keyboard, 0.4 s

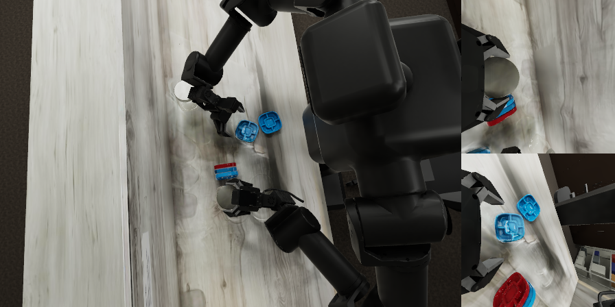R 35 962 298, 64 69 -34, -45 -1 -89, 107. L -11 889 16, -76 65 8, 10 0 100, 86. Camera 1024, 0 98 19, 100 0 0

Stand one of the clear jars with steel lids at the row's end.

R> d2 f1 w7 i1 q4 j1 L> d1 f4 w9 e1 x12
